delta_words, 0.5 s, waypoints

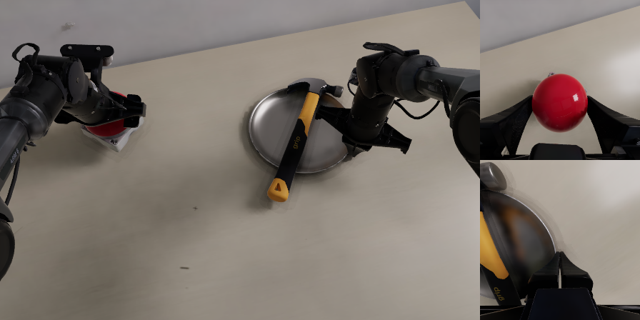R 212 691 453, 4 100 8, 89 0 -45, 0. L -234 633 484, 2 91 42, 100 1 -7, 90. Camera 710, 0 85 53, 100 0 0

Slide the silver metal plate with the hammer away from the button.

R left 17 down 2 away 7 tipaway 0 L left 12 down 28 away 3 tipaway 0 close 41
